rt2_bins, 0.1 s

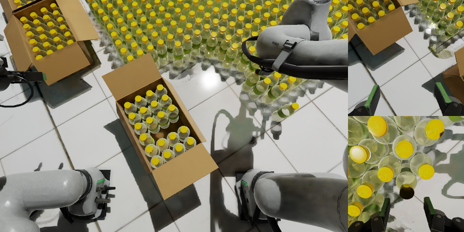R 492 -393 209, 0 -1 -100, -98 21 0, 59. L 349 446 403, 48 1 -88, 1 -100 0, 91. Camera 59 -45 929, 28 4 -96, 1 -100 -4

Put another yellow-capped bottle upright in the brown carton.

0 129 128 123 128 128 128 87 128 128 128 128 128 128 0
